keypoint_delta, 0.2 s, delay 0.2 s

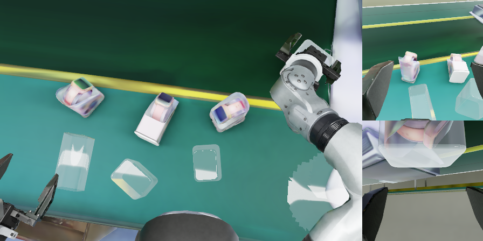R 238 714 250, 47 63 61, -78 -2 62, 81. L -273 620 15, 39 29 88, 92 -2 -40, 82. Camera 874, -4 99 15, 100 4 0

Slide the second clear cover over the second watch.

R504503496463491570427464523 L500500500500500500500500500
